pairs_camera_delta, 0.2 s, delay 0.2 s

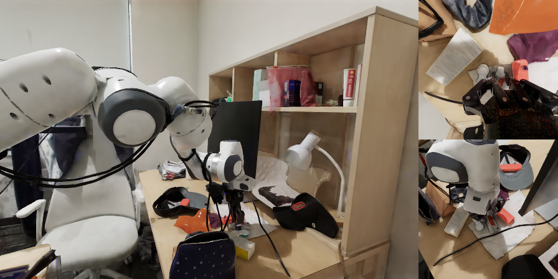R 109 343 812, 9 98 16, -21 -14 97, 32. Camera 469, 2 -99 -14

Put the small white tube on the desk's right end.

position x=+3 y=+0 z=+1 rotation rx=+0.1 ry=-0.7 rz=-0.3 grip=+1
